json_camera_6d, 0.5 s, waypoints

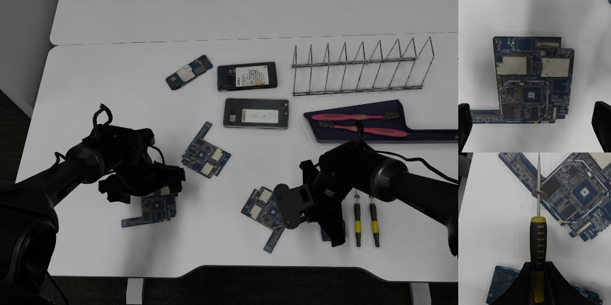R 161 123 817, -6 48 87, -27 -85 45, 9. L -160 84 861, 8 44 90, 99 -15 -1, 94. Camera 858, -8 -42 -91
{"right": {"position": [0.161, 0.123, 0.817], "rotation": [-0.960, 0.210, -0.183, -0.272, -0.850, 0.451], "gripper": 0.009}, "left": {"position": [-0.160, 0.084, 0.861], "rotation": [-0.129, -0.887, 0.444, 0.989, -0.150, -0.012], "gripper": 0.094}}

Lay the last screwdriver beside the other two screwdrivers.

{"right": {"position": [0.243, 0.122, 0.806], "rotation": [-0.770, -0.615, 0.171, 0.636, -0.717, 0.286], "gripper": 0.003}, "left": {"position": [-0.161, 0.084, 0.861], "rotation": [-0.130, -0.887, 0.443, 0.989, -0.150, -0.010], "gripper": 0.094}}
